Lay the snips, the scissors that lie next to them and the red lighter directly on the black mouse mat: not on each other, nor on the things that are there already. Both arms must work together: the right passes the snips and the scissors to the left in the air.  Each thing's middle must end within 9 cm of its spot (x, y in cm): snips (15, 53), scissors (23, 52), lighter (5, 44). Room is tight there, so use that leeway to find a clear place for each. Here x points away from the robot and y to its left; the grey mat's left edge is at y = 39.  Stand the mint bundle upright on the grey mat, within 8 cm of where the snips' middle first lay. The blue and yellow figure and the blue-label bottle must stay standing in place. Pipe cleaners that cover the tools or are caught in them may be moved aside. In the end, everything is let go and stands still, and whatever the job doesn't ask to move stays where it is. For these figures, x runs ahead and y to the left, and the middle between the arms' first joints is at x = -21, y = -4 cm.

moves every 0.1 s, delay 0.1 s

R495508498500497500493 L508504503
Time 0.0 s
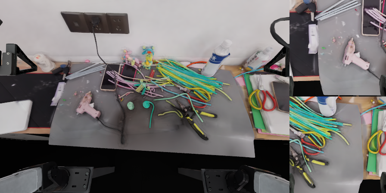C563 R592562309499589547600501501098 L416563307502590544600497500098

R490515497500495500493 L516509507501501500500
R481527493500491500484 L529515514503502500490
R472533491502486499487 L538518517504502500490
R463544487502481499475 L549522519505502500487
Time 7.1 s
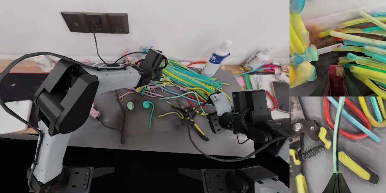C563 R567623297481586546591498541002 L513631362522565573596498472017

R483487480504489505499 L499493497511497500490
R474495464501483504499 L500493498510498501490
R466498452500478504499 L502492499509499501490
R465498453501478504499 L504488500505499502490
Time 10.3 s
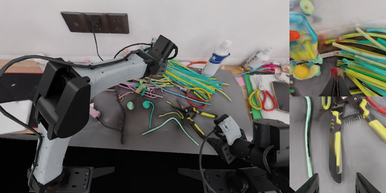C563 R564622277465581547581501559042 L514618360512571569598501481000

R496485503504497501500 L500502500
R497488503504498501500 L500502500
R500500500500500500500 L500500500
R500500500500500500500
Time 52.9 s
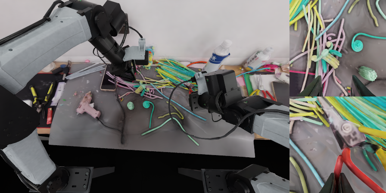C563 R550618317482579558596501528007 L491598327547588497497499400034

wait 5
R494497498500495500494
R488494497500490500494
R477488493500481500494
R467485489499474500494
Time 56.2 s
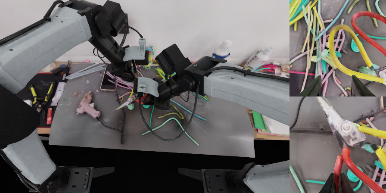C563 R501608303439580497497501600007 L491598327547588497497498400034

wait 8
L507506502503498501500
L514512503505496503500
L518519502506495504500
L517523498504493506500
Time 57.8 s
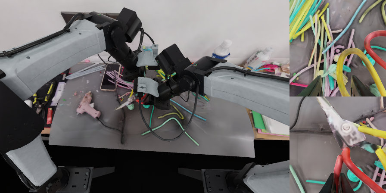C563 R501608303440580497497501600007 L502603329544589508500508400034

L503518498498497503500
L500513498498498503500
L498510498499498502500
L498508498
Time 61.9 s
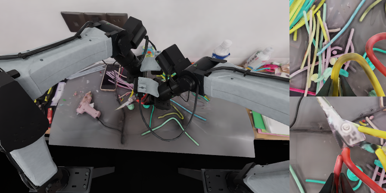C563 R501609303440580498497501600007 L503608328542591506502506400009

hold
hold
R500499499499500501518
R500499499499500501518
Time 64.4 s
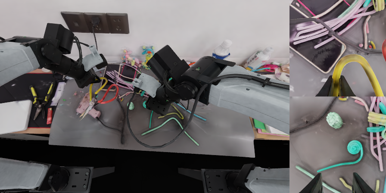C563 R503606301464592516549504587037 L448608328534589530565501424008

R475503522499549493506 L434502501498461495492
R473502522499549494508 L434502502499461495492
R471501521500549496506 L434502501499461495492
R473501520501544498507 L434502500499461495492
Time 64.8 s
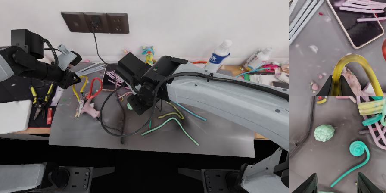C563 R495611304485597520582501558048 L426609329524588542590497457008

R475500518501540499500 L434502500500461495492
R480497516502531500500 L433502500501461496492
R483496514504524502500 L433502499501461496492
R489494511505516502500 L432503499501461496492
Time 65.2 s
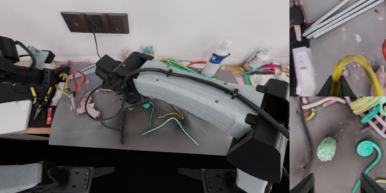C563 R489613306495598519596499529052 L404609330508586551600493496008

R493493510505510501500 L432506499500461495492
R494493509505505501500 L431508499500460495492
R495494509505503501500 L429508502501460496492
R495494508505502500500 L427502505503459498492
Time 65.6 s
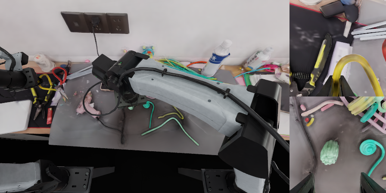C563 R488613306496598520598500522052 L383612328491585551593489536008

R496494508505502500500 L425501505504459498492
R497496506505501500500 L424506504503459498492
R498498504503500500500 L422510503503458499492
R498499503 L421518504503459500492
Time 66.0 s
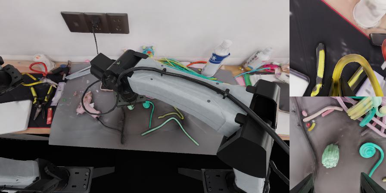C563 R487612308496597523598499521052 L361613330473584547571485569008

R499499502 L421524504504460500492
R499499501 L429528503503464501492
L438528501502469501492
L453521501502476501492
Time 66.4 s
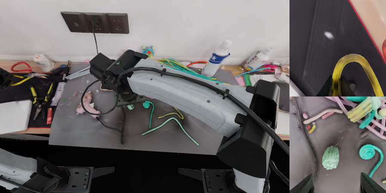C563 R487612308496597524598499520052 L340623331459584536543482589008

L462514501502482502492
L474505500501488503492
L482501500501492503492
L486500500500495503492
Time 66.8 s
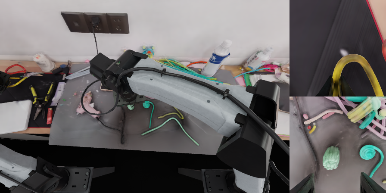C563 R487612308496597524598499520052 L334626331455583532531481593008

L488500500500496503492
L488501500500497503492
L489501500499497502492
L491502499499498501492
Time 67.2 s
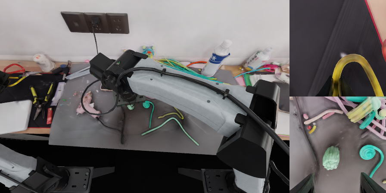C563 R487612308496597524598499520052 L332626332453582532530481594008

L494501498
L498502498
hold
hold
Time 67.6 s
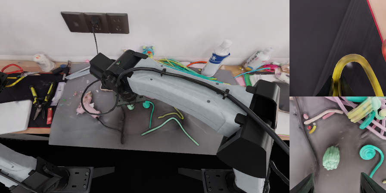C563 R487612308496597524598499520052 L330626331452582531529482594008

hold
hold
R497510499 L502505498500496500492
R494520498 L503510495500491500492
R495531496 L505515493499487499492
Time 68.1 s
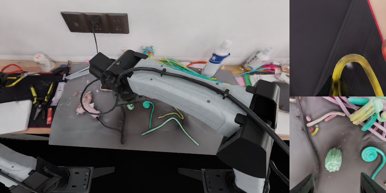C563 R485612309493596526598502521052 L329626331450582529525482595008

R497538493498500496500 L507521490499485499492
R500538494497501496500 L509525491499486499492
R503536496497501496500 L511528492499489498492
R504530498498502496500 L510528494499493498492
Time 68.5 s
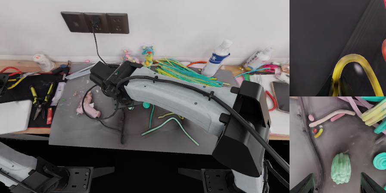C563 R483621309493596526598501522052 L329631329446582522512481598008

R504528498498502497500 L508526495499496499492
R505523498498502497500 L509519496
R507518497498502496500 L509513497
R506513497498502497500 L509509498
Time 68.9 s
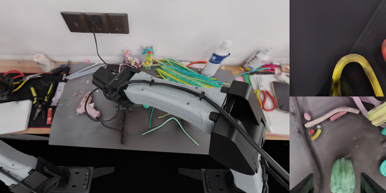C563 R483625309493596526598501522052 L329635328446582520508481598008

R505512498498502497500 L509508499
R505512498498502497500 L509508499
R505512498498502497500 L509509499
R505510498498501497500 L508507499
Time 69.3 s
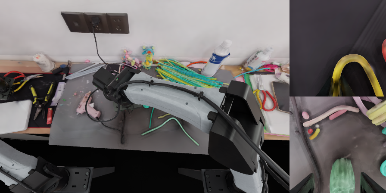C563 R483626309494597525598500521052 L330636328446582520508481598008

R504507498 L505504499
R503503499 L502502498
R503501499 L502502498
R502501500 L502502499
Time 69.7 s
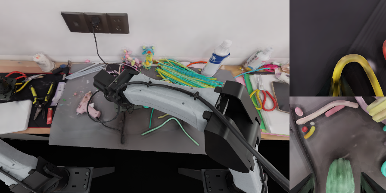C563 R484628308496597524598499521052 L331637328446582520507481598008

L502502498
L502502499
L502501498
L502501499
L501501499
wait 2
R500500500500500500464 L501498499
R500500500500500500464 L501496499
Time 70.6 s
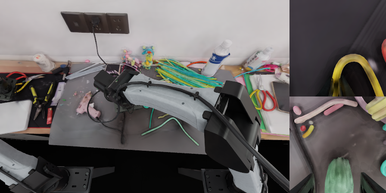C563 R484628308496597524598499521034 L331637328446582520507481598008

R500500500500500500483 L501496500
R500500500500500500495 L500496500
R500493500 L500496500499501500515
R500487500 L500496500499501500515
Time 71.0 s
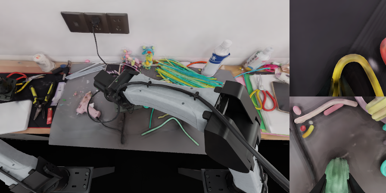C563 R484628308496597524598499521020 L331637327446582519507482598010

R498477502501500501506 L499490501500500500512
R495468504502500503500 L497485499
R495460507503500505500 L496474501
R499455507504500506500 L495465503504499500500
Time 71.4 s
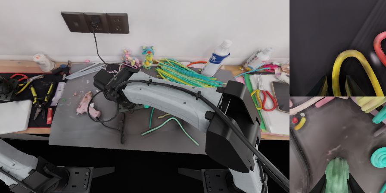C563 R487624307501598521598495521020 L333637326448584515509487599022

R515460507504500506500 L494450506505502502500
R529461509505500508500 L494435508507505503500
R551467510505500507500 L499428507508514504513
R563475508504499506500 L506430506508521503513
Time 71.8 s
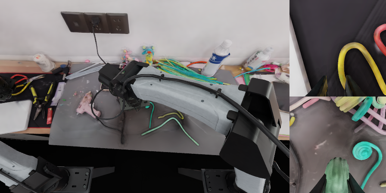C563 R497619308500597522598496519020 L336628324451586515514491599029

R570482505502497504500 L516438500505529501518
R571484504502496504500 L523450492501533499513
R570485504502495504500 L526456489499536498518
R569486504503495505500 L527456490500538499513
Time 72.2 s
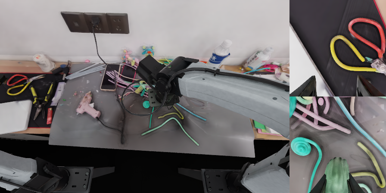C563 R524618310501598522599496516020 L343613320459587526543494590054

R567490504503494505500 L527454492501540500518
R566494503503493504500 L528453492501540501513
R555499503503492504500 L528452493502540502517
R546503503503492503500 L525449495504539504512
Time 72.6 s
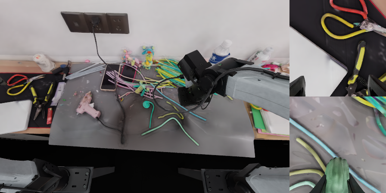C563 R550619311500598522599497514020 L355605314476592531574497567078

R530502502503492503500 L519448499507535505513
R520500502503492503500 L515449501508530506508
R507494503504493504500 L510457503508523505507
R500491504504495504500 L507463504508518504500
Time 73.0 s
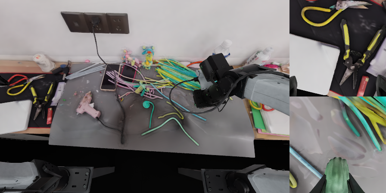C563 R560622311500598520598496517020 L362596311486593535592499540092

R495489504505496504500 L501469506509510503500
R495489505505497504500 L498473507510505502500
R496489505505498504500 L496474506510502502500
R496489505505498504500 L496475506509500501500
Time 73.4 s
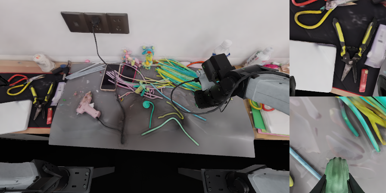C563 R560622311499598521598497520020 L364595311489593536595500531094

R497492503503499503500 L496475506509499501500
R498496501 L496475506509499501500
R499498501 L497480505508499501500
L499488503505499500500
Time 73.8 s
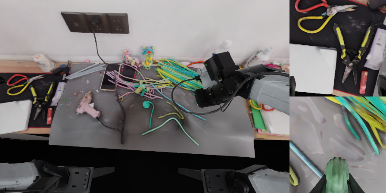C563 R559620312496597523598499521020 L363590311487590541595499531094

L499495502
L499499502
hold
hold
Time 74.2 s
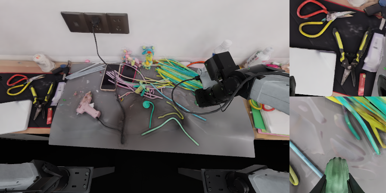C563 R559620312496597523598499521020 L363588312488589543595498531094

hold
hold
hold
hold
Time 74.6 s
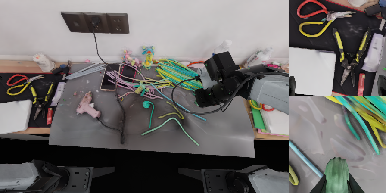C563 R559620312496597523598499521020 L363588312488589543595498531094

hold
hold
hold
hold
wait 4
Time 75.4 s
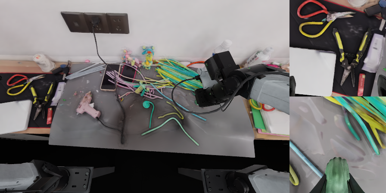C563 R559620312496597524598499521020 L363588312487589543595498531094

hold
R500508500
R500516500
R500520499
R502526492497500499500
R503529489495500498500
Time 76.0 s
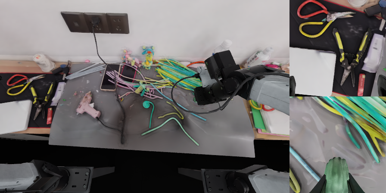C563 R558620315494596529598500521020 L363588312487589543595498531094

R503529488494500498500
R503525488494500498500
R502521489495500498500
R502518490495500499500
